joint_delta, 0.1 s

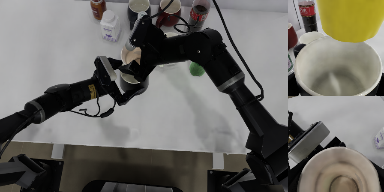R joints 36 94 -97 31 61 -43, 290 31 276, 16 72 -67, 96 -28 -7, 67. L joints -30 81 -38 58 -30 -44, 291 25 155, 48 -80 -35, -86 -52 0, 89. Camera -19 -18 872, 33 1 -94, 6 -100 2

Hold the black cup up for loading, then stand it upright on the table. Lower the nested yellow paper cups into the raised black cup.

R440519557675509285489 L499496500494500503489
